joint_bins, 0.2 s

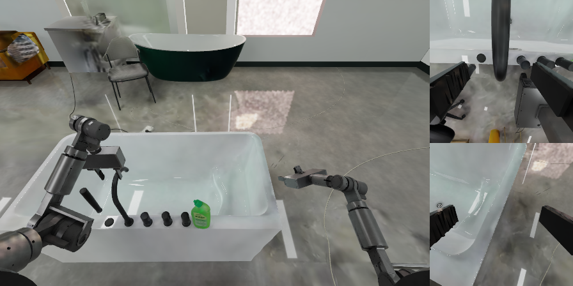R joints 109 -73 -75 -71 25 56 -28, 683 -375 188, 63 27 -72, 35 -94 -5, 96. L joints 46 77 -77 -80 -14 123 -27, 590 452 312, 0 0 -100, 3 -100 0, 69. Torso joints 68. Base. Camera 58 0 1041, 71 0 -70, 0 -100 0

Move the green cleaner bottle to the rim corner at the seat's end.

131 120 119 140 150 131 92 255 128 128 128 128 128 128 128 184 128 128 128 128
